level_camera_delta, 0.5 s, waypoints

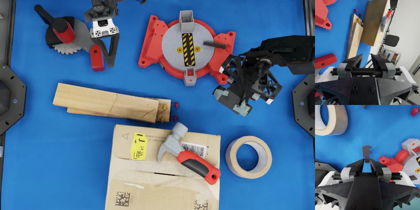R 239 742 214, 5 99 -10, -78 10 61, 17. L -107 620 254, 18 54 -82, 22 -84 -50, 29. Camera 784, 1 97 23, 100 -1 0

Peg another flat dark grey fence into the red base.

R470446503451548490483 L566463474563526482508
